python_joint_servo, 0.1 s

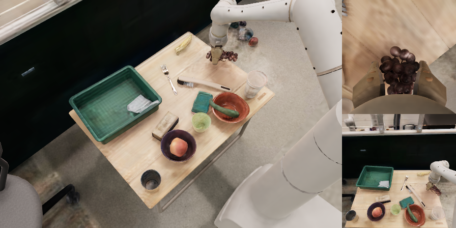R joints -19 60 34 60 -31 68 -26, 601 -340 56, 0 -1 -100, 65 -76 0, 78. Camera 125 509 1088, 34 -38 -86, -74 -68 0
arm.servo_j([-0.331, 1.044, 0.585, 1.055, -0.538, 1.181, -0.447])
arm.gripper.move(0.078)

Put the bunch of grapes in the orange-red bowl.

arm.servo_j([-0.332, 1.040, 0.588, 1.054, -0.532, 1.186, -0.450])
arm.gripper.move(0.038)
